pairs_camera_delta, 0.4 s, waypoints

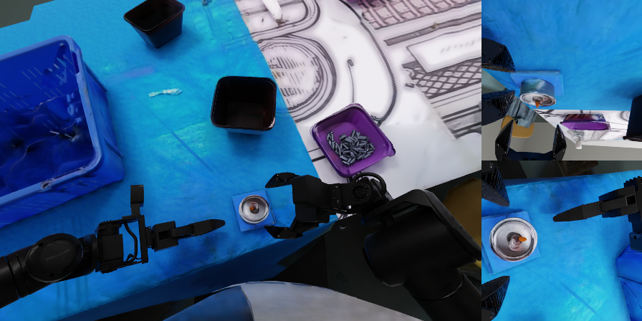R 58 117 561, -67 20 72, 6 -94 32, 92. L -57 169 579, 88 -7 47, 41 -40 -82, 24. Camera 649, -6 -33 -94

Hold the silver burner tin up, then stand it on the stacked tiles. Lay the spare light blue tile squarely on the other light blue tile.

R: position x=+7 y=-5 z=-23 rotation rx=-0.3 ry=+0.0 rz=-0.3 | L: position x=+0 y=+0 z=+0 rotation rx=-0.1 ry=+0.0 rz=+0.0 grip=+1
